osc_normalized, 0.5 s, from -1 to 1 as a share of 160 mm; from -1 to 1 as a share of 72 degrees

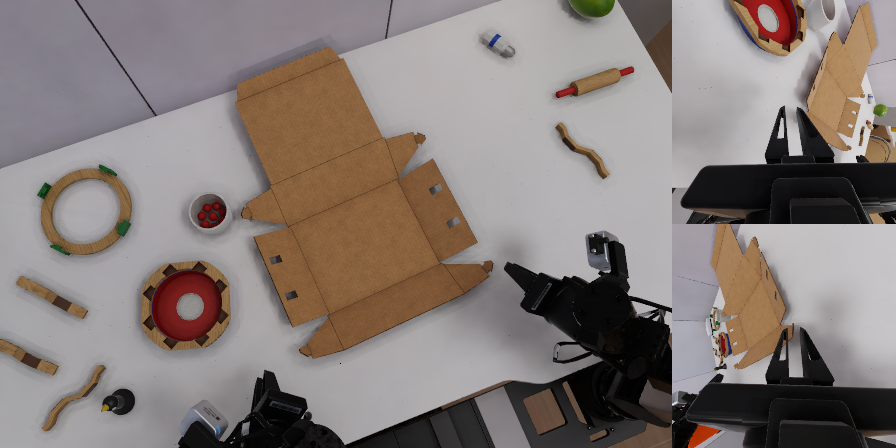R 212 -228 71, 74 23 -63, -34 -68 -65, 15. L 196 140 80, 71 -12 -69, 43 -70 57, 14. Camera 171 51 843, 24 -9 -97, -36 -93 0

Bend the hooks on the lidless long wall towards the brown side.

[0.001, 0.021, -0.013, 0.029, 0.011, -0.011, 0.70, -0.021, -0.228, -0.065, -0.098, -0.024, 0.047, 0.72]
